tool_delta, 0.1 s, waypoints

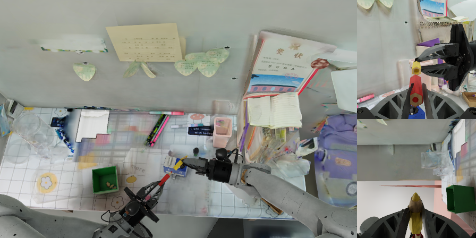R 5 1037 304, -97 0 25, 0 100 -1, 15. L -66 1037 231, 67 2 74, 74 2 -67, 14. Camera 1227, -1 91 41, 100 1 0

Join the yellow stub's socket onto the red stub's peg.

R500500500500500500485 L502500502500500502486
